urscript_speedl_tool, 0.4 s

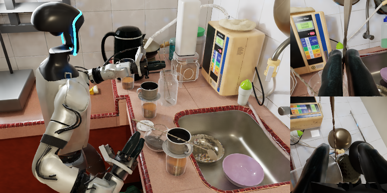R -17 508 572, 50 -50 71, -25 -87 -44, 35. L 73 426 939, 99 -15 1, 3 16 -99, 3. Camera 738, 0 53 85, 100 0 0

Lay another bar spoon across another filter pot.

speedl(in_tool([0.001, 0.000, 0.000, 0.00, 0.00, 0.00]), a=5) # right
rq_move(128) # right
speedl(in_tool([0.063, -0.086, -0.030, 0.05, 0.27, -0.40]), a=5) # left
rq_move(255) # left
